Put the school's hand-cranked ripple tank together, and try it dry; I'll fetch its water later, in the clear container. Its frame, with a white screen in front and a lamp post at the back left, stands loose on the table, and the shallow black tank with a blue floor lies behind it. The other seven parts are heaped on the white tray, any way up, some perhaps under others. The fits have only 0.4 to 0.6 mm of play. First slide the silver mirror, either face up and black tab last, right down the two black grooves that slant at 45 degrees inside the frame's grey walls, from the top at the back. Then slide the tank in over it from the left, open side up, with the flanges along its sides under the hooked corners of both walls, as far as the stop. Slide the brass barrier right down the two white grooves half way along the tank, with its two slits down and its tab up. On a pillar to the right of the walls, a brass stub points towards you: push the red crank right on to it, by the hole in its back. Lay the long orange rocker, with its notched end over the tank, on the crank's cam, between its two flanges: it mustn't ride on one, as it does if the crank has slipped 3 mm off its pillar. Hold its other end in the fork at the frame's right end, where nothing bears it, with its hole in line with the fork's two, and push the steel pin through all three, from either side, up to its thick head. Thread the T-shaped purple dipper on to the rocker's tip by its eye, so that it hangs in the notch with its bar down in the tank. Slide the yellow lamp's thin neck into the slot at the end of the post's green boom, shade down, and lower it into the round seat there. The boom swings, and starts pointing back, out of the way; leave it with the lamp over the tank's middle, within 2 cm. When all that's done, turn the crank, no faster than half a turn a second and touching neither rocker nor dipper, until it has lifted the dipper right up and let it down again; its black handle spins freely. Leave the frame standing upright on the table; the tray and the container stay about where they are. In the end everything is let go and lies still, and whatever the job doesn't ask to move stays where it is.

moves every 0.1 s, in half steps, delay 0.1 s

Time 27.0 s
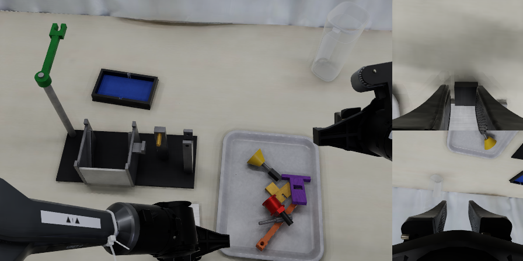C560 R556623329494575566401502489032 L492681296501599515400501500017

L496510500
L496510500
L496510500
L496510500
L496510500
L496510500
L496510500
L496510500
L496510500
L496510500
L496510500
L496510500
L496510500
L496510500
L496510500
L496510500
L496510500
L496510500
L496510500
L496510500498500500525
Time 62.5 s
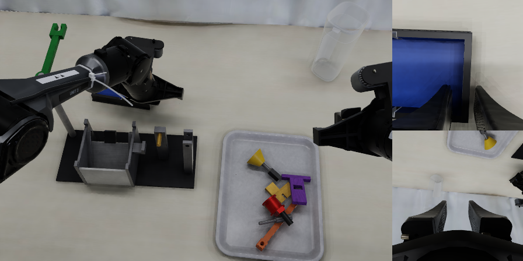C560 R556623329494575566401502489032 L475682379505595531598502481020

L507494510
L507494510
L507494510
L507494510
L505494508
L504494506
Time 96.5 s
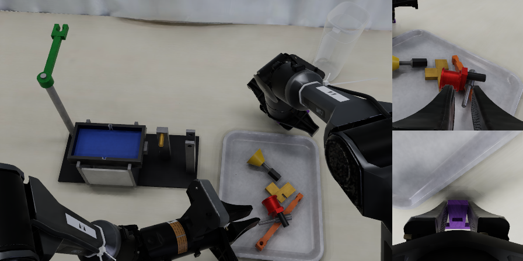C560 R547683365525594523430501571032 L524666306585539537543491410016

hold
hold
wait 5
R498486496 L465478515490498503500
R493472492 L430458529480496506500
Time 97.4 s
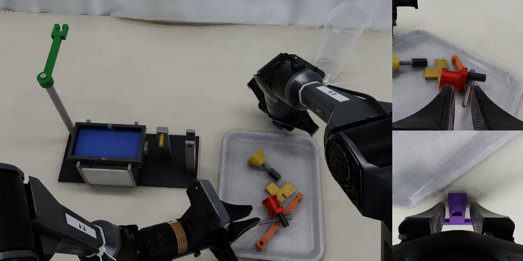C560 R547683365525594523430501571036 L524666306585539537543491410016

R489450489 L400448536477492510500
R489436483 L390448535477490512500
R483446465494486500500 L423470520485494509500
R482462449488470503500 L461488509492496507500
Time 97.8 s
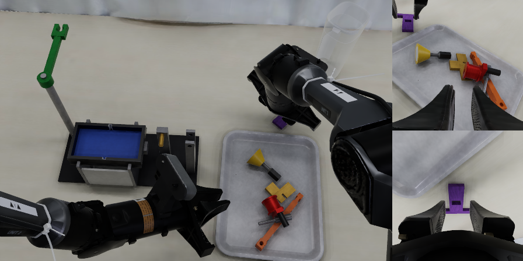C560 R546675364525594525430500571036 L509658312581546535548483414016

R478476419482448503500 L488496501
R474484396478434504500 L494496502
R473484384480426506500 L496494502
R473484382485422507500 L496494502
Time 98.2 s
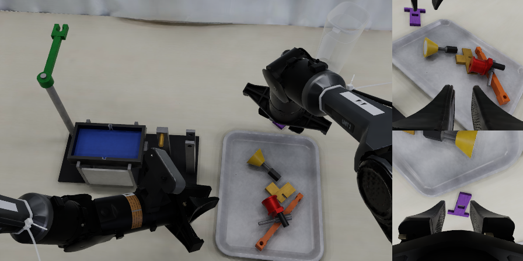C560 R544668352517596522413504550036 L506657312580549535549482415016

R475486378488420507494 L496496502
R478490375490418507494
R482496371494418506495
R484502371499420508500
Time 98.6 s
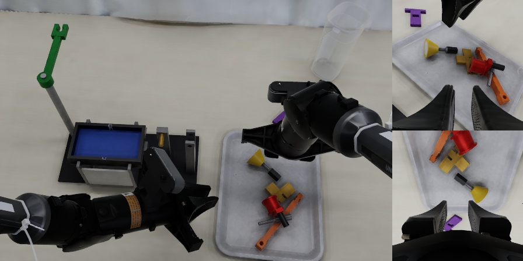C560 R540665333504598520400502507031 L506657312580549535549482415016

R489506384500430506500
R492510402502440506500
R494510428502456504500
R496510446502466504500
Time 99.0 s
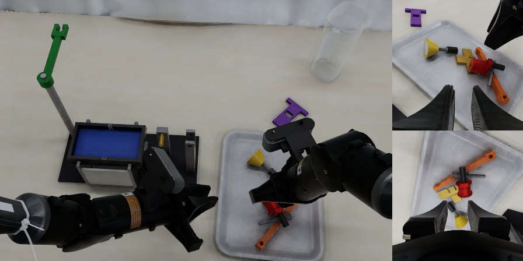C560 R539664316494598519404500472029 L506657312580549535549482415016

R496508468502482504500
R495508484500492502500
R495506492
R498506494
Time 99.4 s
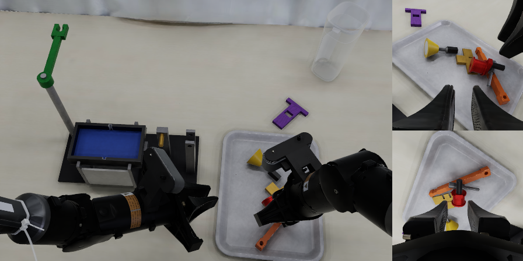C560 R539665310490598520409499459029 L506657312580549535549482415016

R498506496
R500506496
R500506496
R500506496
R500504496
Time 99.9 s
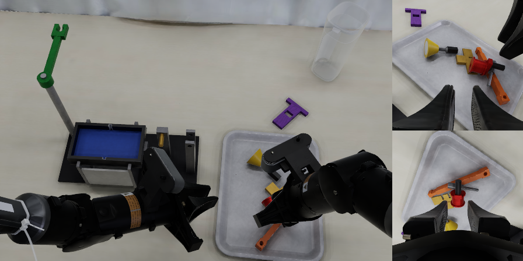C560 R539665310490598520409499458029 L506657312580549535549482415016

hold
hold
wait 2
R500516504
R498532506
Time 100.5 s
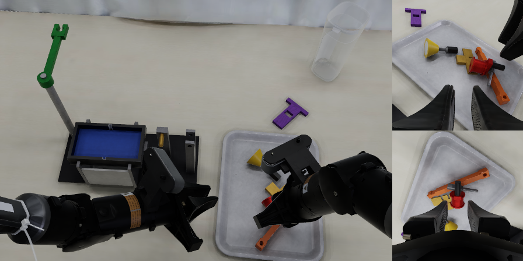C560 R539665310489598519409498458029 L506657312580549535549482415016

R497544508
R495550508
R494540506
R496530506
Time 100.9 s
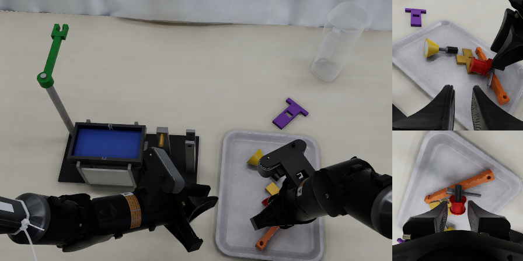C560 R538672311489598519409498459029 L506657312580549535549482415016

R498520504
R498516502
R500510500
R500506498
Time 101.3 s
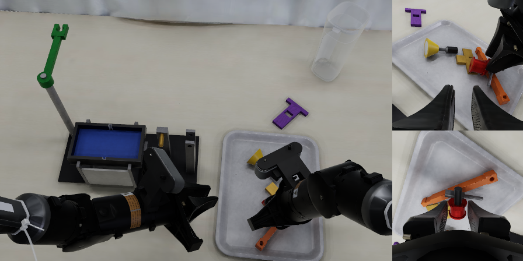C560 R538675312489597520409498458029 L506657312580549535549482415016

R500504498
R500504498
R500504498
R500504498
hold
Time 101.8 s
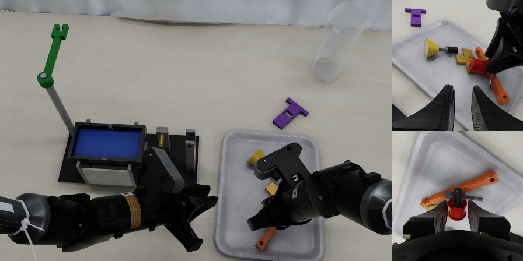C560 R538675311489598519409498458029 L506657312580549535549482415016

hold
R502500500498500502476
R502500500498500502476
R502500500500500500488
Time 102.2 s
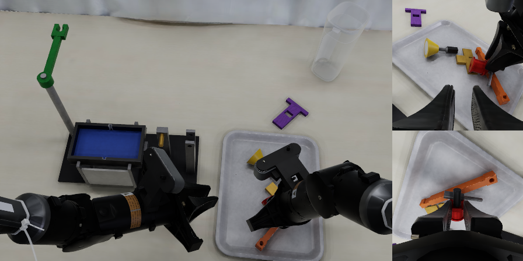C560 R537675311489598519409498458015 L506657312580549535549482415016

R502500500500502500492
R502500500500502500492
R502500500500500500492
hold
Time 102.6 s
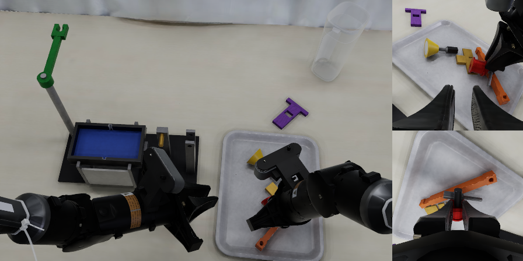C560 R537675311489598519409497459013 L506657312580549535549482415016

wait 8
R500490500
R500478500
R500464500
R498448502
R500436526500494500490
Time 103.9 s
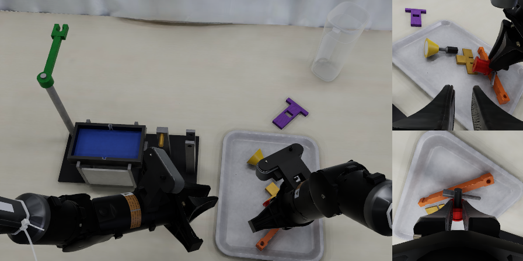C560 R538673310489598517409497458013 L506657312580549535549482415016

R504430548500490498490
R513448589498476498490
R521470619494466498490
R532494632492458503490
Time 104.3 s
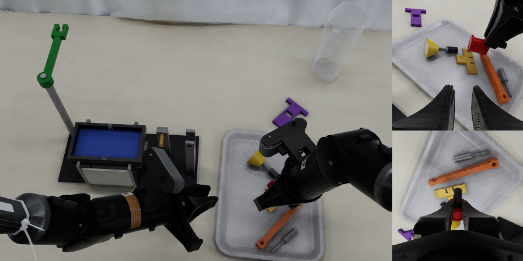C560 R540665319489598515412497452013 L506657312580549535549482415016

R538506633492454507490
R539522609495458508490
R535534588499464508490
R518542549498478506490
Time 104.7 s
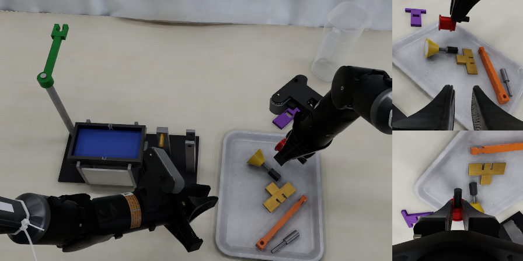C560 R546668338485598509423494436013 L506657312580549535549482415016

R504544526500488504490
R495528514
R495512514
R495502510
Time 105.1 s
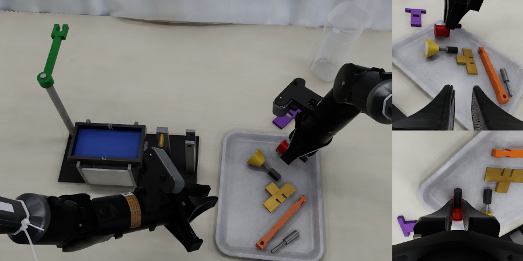C560 R549676343482598504430490429013 L506657312580549535549482415016

R495500508
R496500506
R496500506
R496500504
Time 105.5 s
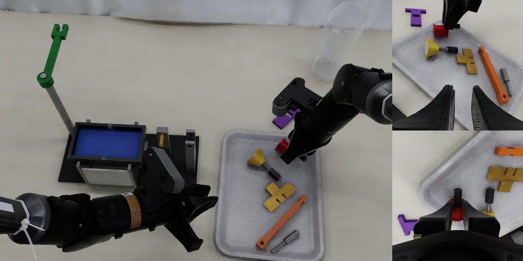C560 R548676343482598505430491429013 L506657312580549535549482415016

R496500504
R496500504
R496500504
R496500504
R498500502
R498500502
hold
R498498502500500500514
R498498502500500500511
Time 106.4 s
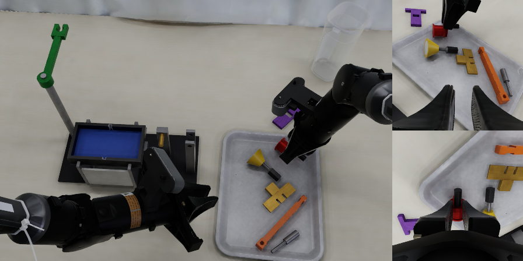C560 R548677344481598506430491429014 L506657312580549535549482415016

R498500502500500500508
R498496502
R498494504
R498496504
R498496502
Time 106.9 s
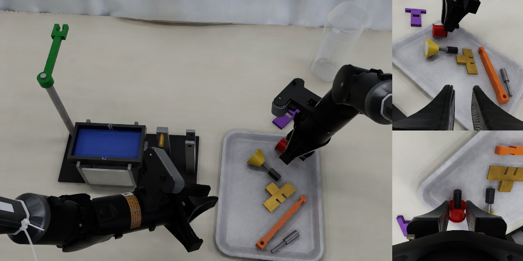C560 R548677344481598505430490429024 L506657312580549535549482415016

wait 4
R504482500
R506468500
R510444497
R513428493
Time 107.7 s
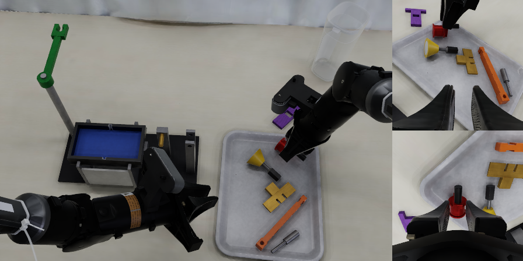C560 R548674344481598506430491429024 L506657312580549535549482415016

R502442476502504496510
R489464461502508494510
R473488436501510490523
R466502418501512488518
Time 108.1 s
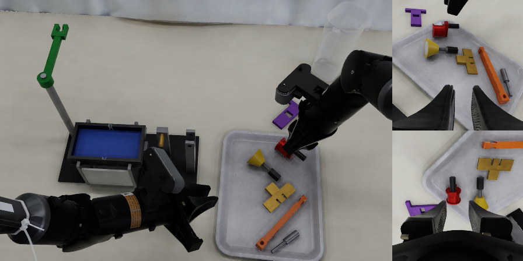C560 R547665341482598508428493431037 L506657312580549535549482415016

R472520418501510486526
R480532421501508486518
R491540435499506488520
R498542444499504488512
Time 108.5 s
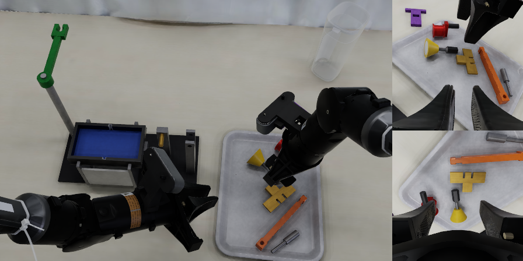C560 R541667329488599509425497434066 L506657312580549535549482415016

R503532460499502490511
R504524470499500492506
R505512482
R505506490
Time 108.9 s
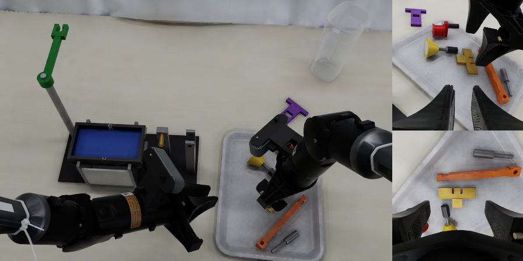C560 R540673322493599507424499435082 L506657312580549535549482415016

R506504496
R508502495
R508502495
R506502496
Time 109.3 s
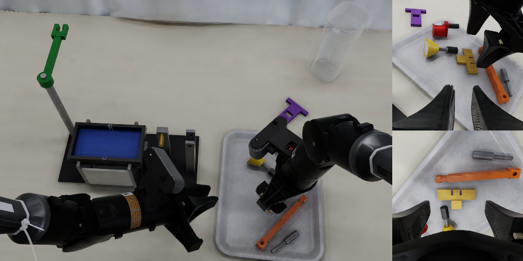C560 R540673321494600508424500435082 L506657312580549535549482415016

R504502498
hold
hold
hold
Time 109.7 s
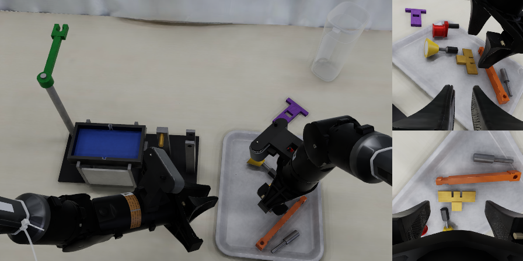C560 R541673321494600508424501435082 L506657312580549535549482415016

R500516502
R498532502
R498546504
R498554502
R496546500
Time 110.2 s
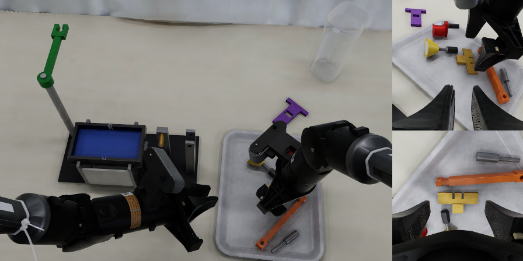C560 R541677321494599509424502435082 L506657312580549535549482415016

R496534498
R496524498
R496520498
R496516496
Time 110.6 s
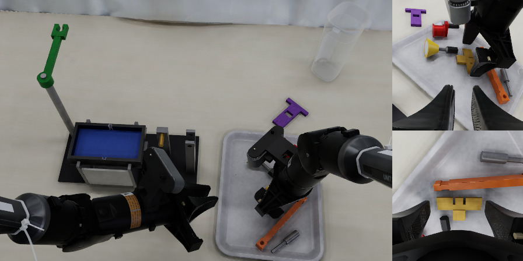C560 R541682322495599509424502435082 L506657312580549535549482415016

R498514494
R498510494
R498510494
R498510494
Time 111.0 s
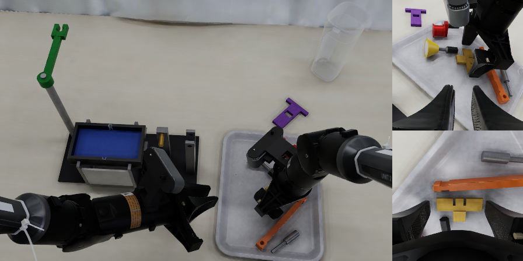C560 R541682322495599510424502435082 L506657312580549535549482415016

R498510494
R498508496
R498504498
R498502498500500500474
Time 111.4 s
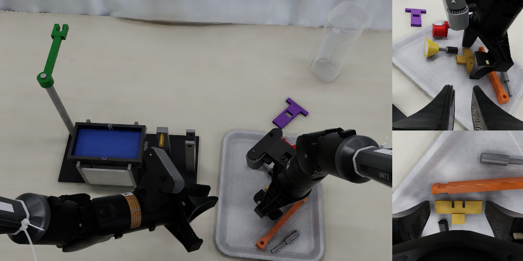C560 R541683322495600508424501435082 L506657312580549535549482415016

R498500500500500500474
R500500500500500500486
R500500500500500500488
R500500500500500500488
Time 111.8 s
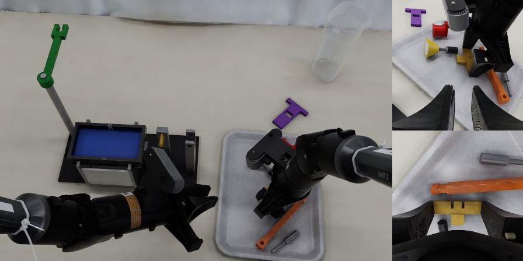C560 R540683322494600508424501435069 L506657312580549535549482415016

R500500500500500500488
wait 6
R500488500 L485490507497494508500
R500476500 L467480517493488517500
R500460500 L439470521488478527500
R500446502 L422462524484472531500
R506446520514498495490 L417460522478464524500
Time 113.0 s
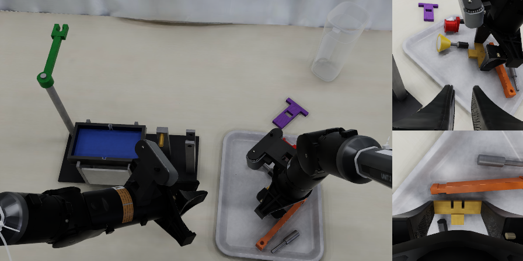C560 R540681321494600507424500435069 L500653314572557539556485418016

R513452533525498488490 L421460520471458516500
R506466552539494485490 L437468515466456505500
R497478562549488486490 L450472508462454497500
R470484556554480498490 L462482499459456493500
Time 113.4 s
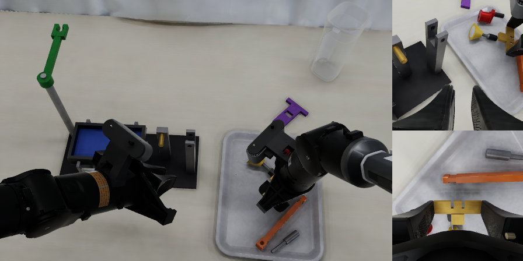C560 R542676325500598518426512434069 L488647317558569544573480435016

R448484548553474506490 L467488492457458493500
R418482526544468519490 L475496484456460495500
R400480510534462527490 L478502478454462496500
R393482486523458532490 L484504475458468497500
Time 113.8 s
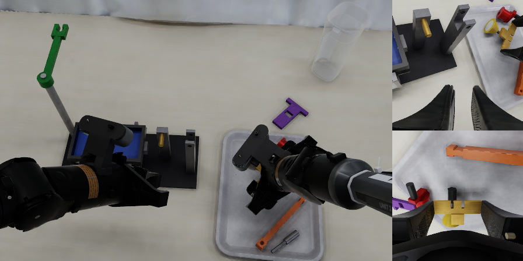C560 R534676330493591541435528429069 L482646315550577539585466459016

R390484472515458535490 L488504475464474497500
R392480472509460539490 L492500479472480498500
R392474474507462544490 L495498484480484498500
R396470476505462544490 L499496492488490497500
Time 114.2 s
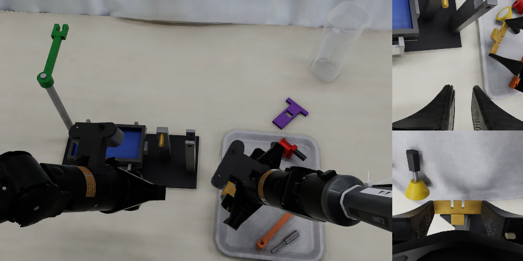C560 R516675327467584543447522418069 L480647311546584531589459478016

R402468473505460544490 L502494498494494498500
R407460469506462546490 L502494502
R413454467506462546490 L502494504
R421448464506464548490 L502494504
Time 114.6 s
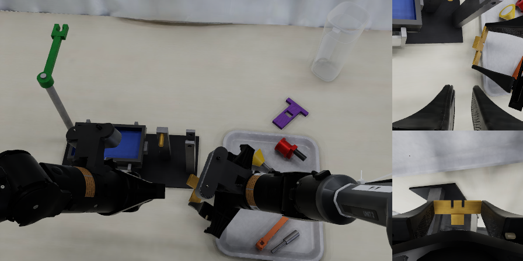C560 R502672323443573536460513410069 L479647310545584529589458483016

R427444460506464548490 L502494504
R439444463505468544490 L502496502
R451448466505474538490
R468458474504480528490
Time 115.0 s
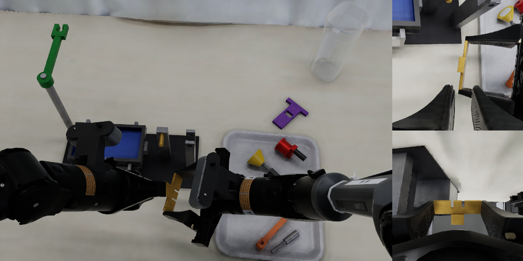C560 R488664316419554523476505403069 L480646310545584529589458484016

R479466482504486522490
R489478491503492514490
R496484496503496508490
R500490500
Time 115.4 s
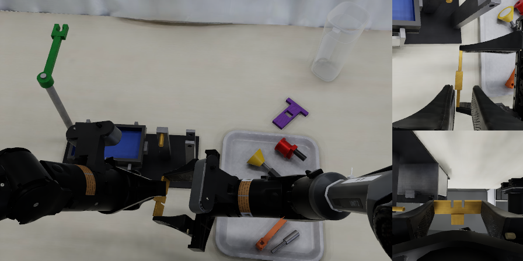C560 R485660313412545518482504402069 L480646310545584529589458484016

R500492502
R500492502
R500492502
R500492500
R500494500
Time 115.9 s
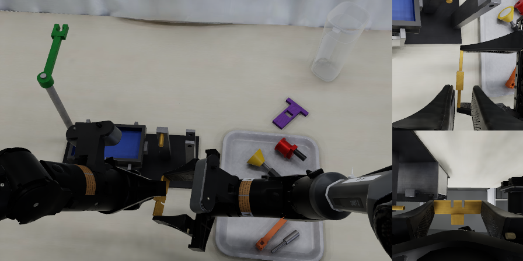C560 R485659313412544518482504402069 L480646310545584529589458484016

R500496500
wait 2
L504512506
L511526509502502500500
L519538513
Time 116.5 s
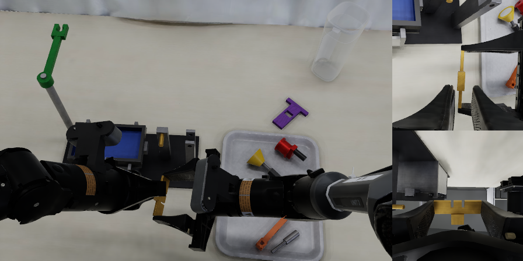C560 R485659313412544517482504402069 L480647310545585529589458484016

L523542516
L517536511
L513528507
L508520503
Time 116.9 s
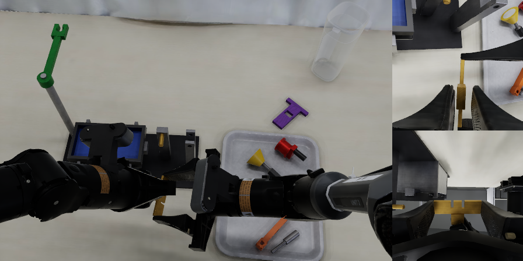C560 R485659313412544517482504402069 L483652313545584529589458483016

L506518502
L504512500
L502510498
L500508498
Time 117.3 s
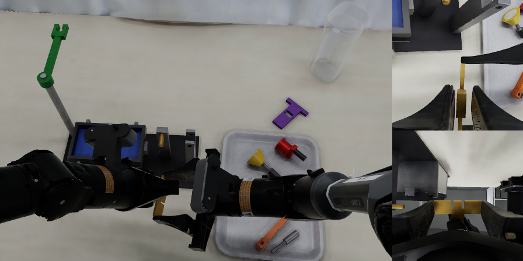C560 R485659313412543517482504402069 L484653314545584530589458483016

L500508498
L500508498
L500506498
L500504498500500500485
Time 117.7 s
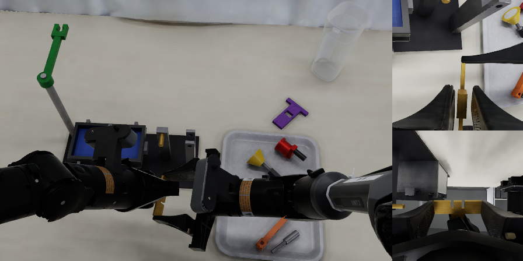C560 R485659313412543518482504402069 L484654314545584529589458483016

L500502498500500500485
L500502498500500500493
L500502498500500500493
L500502498500500500493
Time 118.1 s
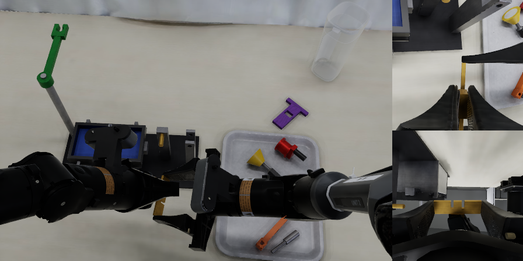C560 R485659313412543518483504402069 L484654314546584530589458483008

hold
hold
hold
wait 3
R498500500500500500514
